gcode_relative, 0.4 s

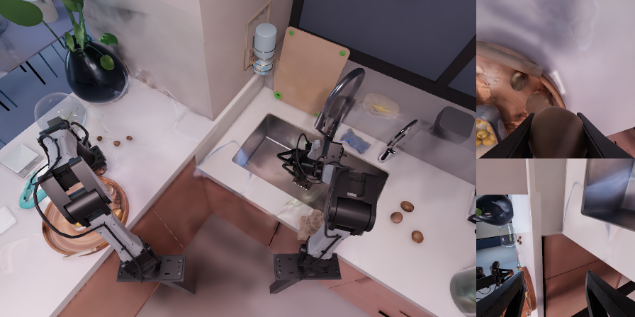R 357 -197 79, 50 73 -46, -22 -40 -89, 57. L 310 455 99, 8 -3 -100, 58 -81 7, 37. Camera -135 -20 968, 49 -1 -87, -1 -100 1

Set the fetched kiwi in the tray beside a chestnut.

T1 G91 G1 X-4.4 Y-46.0 Z-7.9 A-5.2 B3.6 C-1.0 S57.3
T2 G91 G1 X-21.2 Y52.6 Z-12.8 A3.2 B-2.6 C-3.7 S0.0
